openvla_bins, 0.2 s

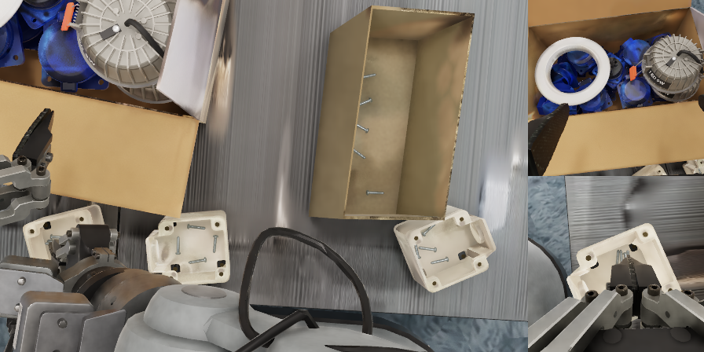R -192 64 673, -48 -19 86, 16 -98 -13, 2. L -186 -54 464, 12 -60 79, 97 25 4, 100. Camera 724, 4 5 -100

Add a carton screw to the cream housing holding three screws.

125 127 135 127 127 127 37 128 128 128 128 128 128 255
